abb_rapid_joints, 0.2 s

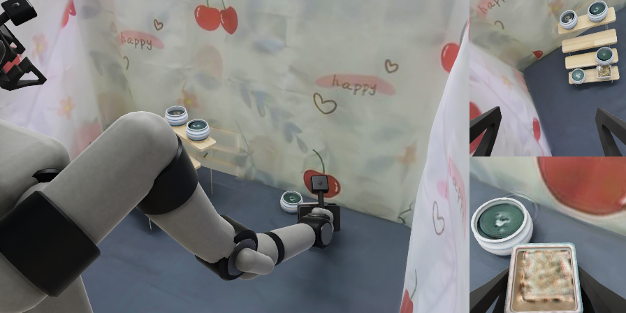R joints -17 5 17 -51 -19 2 -44, 622 -248 32, 71 42 -56, 51 -86 0, 55. L joints -152 100 -117 -134 89 56 7, 272 257 492, 76 2 -65, -31 -86 -39, 89. Camera -208 -458 818, 71 39 -58, 48 -88 0
T_ROB_R: MoveAbsJ [-17.0,5.5,17.1,-50.5,-19.1,1.9,-43.6], vmax, fine, tool0;
T_ROB_R: g_MoveTo 55.2;
T_ROB_L: MoveAbsJ [-152.3,100.4,-116.9,-134.5,89.2,56.3,7.2], vmax, fine, tool0;
T_ROB_L: g_MoveTo 89.0;

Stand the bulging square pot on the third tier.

T_ROB_R: MoveAbsJ [-11.3,6.9,14.8,-64.1,-17.4,9.3,-44.9], vmax, fine, tool0;
T_ROB_R: g_MoveTo 14.0;
T_ROB_L: g_MoveTo 89.7;
